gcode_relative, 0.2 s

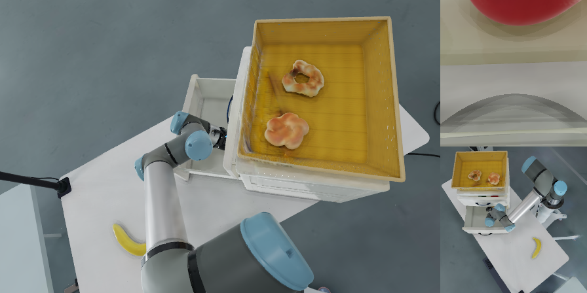R 611 31 50, -10 -74 -67, -99 12 1, 61. Camera 349 -4 890, 31 18 -93, 5 -98 -17

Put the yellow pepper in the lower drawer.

G91 G1 X0.0 Y0.5 Z0.2 A0.0 B0.0 C0.0 S81.0
